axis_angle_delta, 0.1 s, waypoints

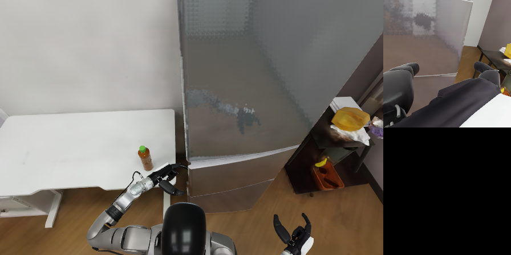R 156 -467 158, 99 6 -11, 7 -99 13, 101, tips -2 50 197, 2 171 199, -6 101 122, -28 105 122, -47 110 119. L 272 13 232, -12 -98 -19, 99 -13 7, 101, tips 19 48 197, 23 168 201, 23 99 124, 44 101 121, 65 103 122. Camera -104 -36 1087, 62 3 -78, 6 -100 1

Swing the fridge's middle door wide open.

right position: -0.8 -1.0 0.7; rotation: -0.64 0.08 -0.76 2.0
left position: -4.2 -0.2 0.1; rotation: 0.22 -0.70 -0.68 17.0
